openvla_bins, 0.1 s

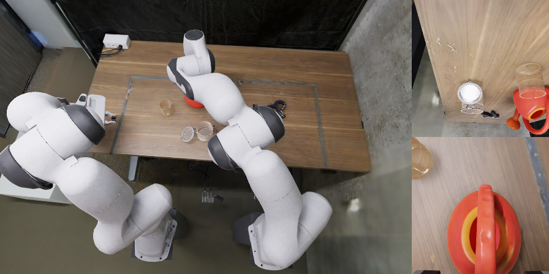R -43 -268 1124, 0 39 92, 32 -87 37, 54. L -406 -77 1022, 86 11 49, -11 -92 39, 9. Camera 1100, 0 -38 -92

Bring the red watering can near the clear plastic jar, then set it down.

128 129 131 128 128 129 181 128 128 128 128 128 128 29
